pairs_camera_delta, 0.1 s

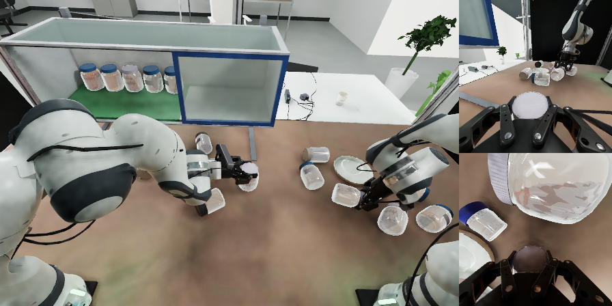R 553 207 932, -26 58 78, -44 65 -62, 72. L 98 69 924, 91 1 41, 30 67 -68, 71. Camera 822, 3 -71 -71

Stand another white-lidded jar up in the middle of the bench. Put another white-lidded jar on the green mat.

R: position x=-5 y=-10 z=-7 rotation rx=-1.2 ry=+2.7 rz=-2.1 grip=-10 | L: position x=-35 y=-32 z=-27 rotation rx=-3.6 ry=-1.0 rz=-2.1 grip=-10
